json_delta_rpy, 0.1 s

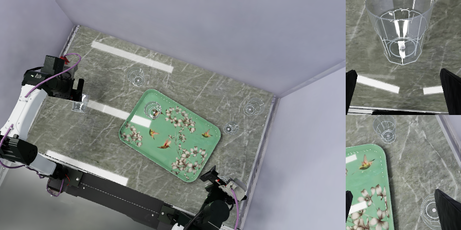R 269 -369 286, 86 -26 -44, -31 -95 -6, 86. L 354 360 132, 15 3 -99, 15 -99 -1, 86. Camera 281 -163 1121, 16 6 -99, 35 -94 0

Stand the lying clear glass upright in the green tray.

{"left": {"position": {"x": -0.6, "y": -0.1, "z": -2.8}, "rotation": {"roll": -0.1, "pitch": 0.5, "yaw": 0.3}}}
